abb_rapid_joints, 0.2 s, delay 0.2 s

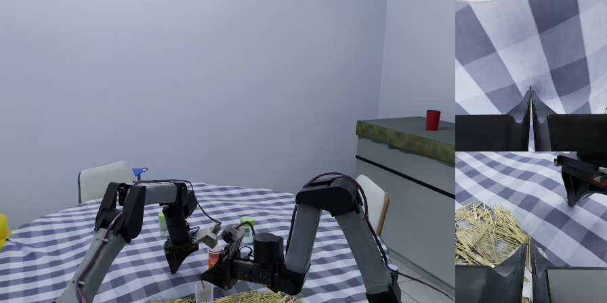R joints 57 116 36 78 1 0, 261 32 70, 55 83 -3, 83 -55 0, 6. L joints -33 144 130 -72 11 64, 411 103 15, -3 -20 -98, -99 14 1, 1. Camera -832 165 676, 96 -17 -23, -18 -98 0
T_ROB_R: MoveAbsJ [57.3,115.8,35.8,78.2,0.8,0.2], vmax, fine, tool0;
T_ROB_R: g_MoveTo 5.8;
T_ROB_L: MoveAbsJ [-33.0,143.6,129.7,-71.5,10.9,64.4], vmax, fine, tool0;
T_ROB_L: g_MoveTo 1.1;

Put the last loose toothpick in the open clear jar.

T_ROB_R: g_MoveTo 23.6;
T_ROB_L: g_MoveTo 0.0;
